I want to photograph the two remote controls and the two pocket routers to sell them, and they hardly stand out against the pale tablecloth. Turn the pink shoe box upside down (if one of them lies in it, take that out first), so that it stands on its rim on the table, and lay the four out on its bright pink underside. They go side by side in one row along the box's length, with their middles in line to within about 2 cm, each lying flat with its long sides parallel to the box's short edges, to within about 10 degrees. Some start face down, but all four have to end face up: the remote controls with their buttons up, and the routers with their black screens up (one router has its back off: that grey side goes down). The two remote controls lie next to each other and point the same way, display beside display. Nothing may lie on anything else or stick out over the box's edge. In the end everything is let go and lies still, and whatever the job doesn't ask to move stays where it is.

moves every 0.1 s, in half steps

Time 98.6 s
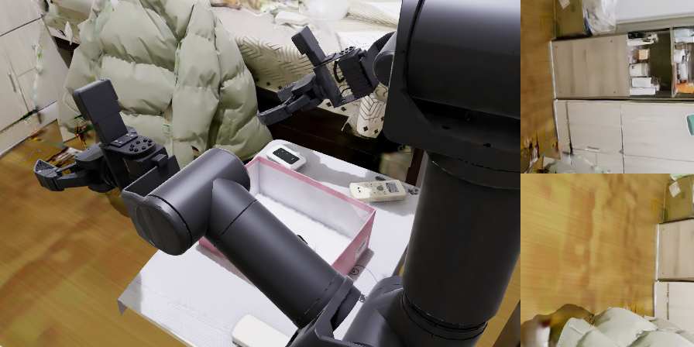C540 R503646484425557533542502591108e624607420 L421614406428526564566498575108e535609316

R512502490514490501494 L531510490493510497500
R523506479527480501494 L560518483485520495500
R543524457540466499483e612456544 L596528470477532494494e497478395
R551526448551458501485e618442555 L621534463472540493494e495466375
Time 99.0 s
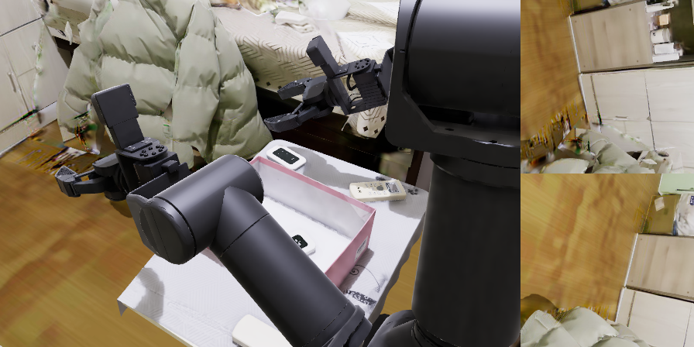C540 R507644480417545533526480594098e637602425 L436618402442537572578503562107e535606303

R562536442556456496477 L632542457468542492491
R562536440554456496484 L635540458468542490493
R560532442555456498478 L632538457468542490492
R559532446555456500485 L630538457470544491495
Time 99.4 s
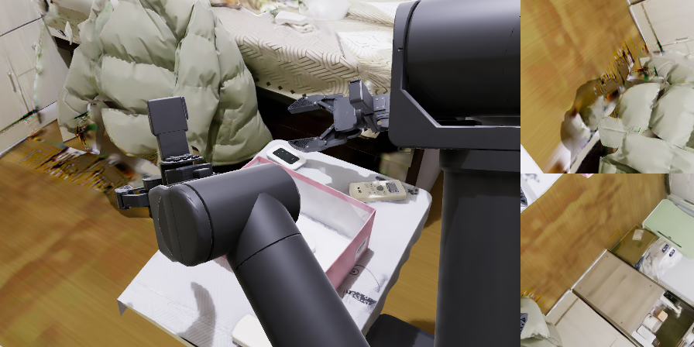C540 R518648469408532522498441581074e652591435 L463626394468558575594508534097e533597283

R557530447555456500478 L630540457470544491493
R558528450555456498484 L634542457468542490495
R556526451555458500478 L637540458470544489492
R556524451557458500484 L637538458470544489494
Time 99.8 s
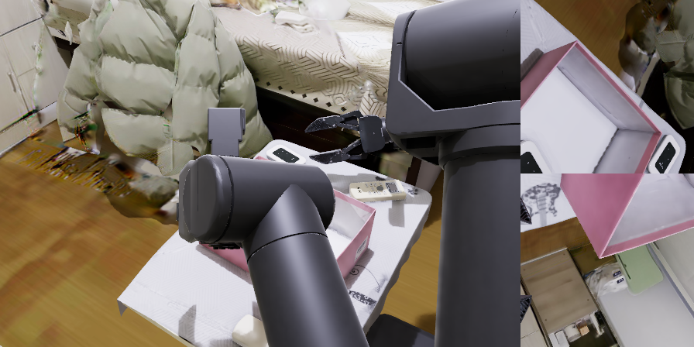C540 R529652459403526504479413545050e656583445 L490635385496575566600504502090e526585271

R556524449555456500478 L611534465474536491494
R554520451555456502485 L585522476480528493500
R554520453555456502478 L543510488489516498500
R556520451555458500484 L514500499
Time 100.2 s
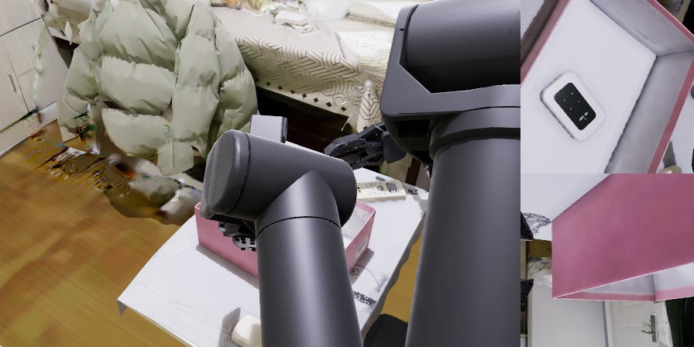C540 R540656449405527484474404497026e658577452 L505639381509582556599500485086e519580269

R554518451555458502480
R553516447555456502486
R545514459545466502483
R535508467533474502490
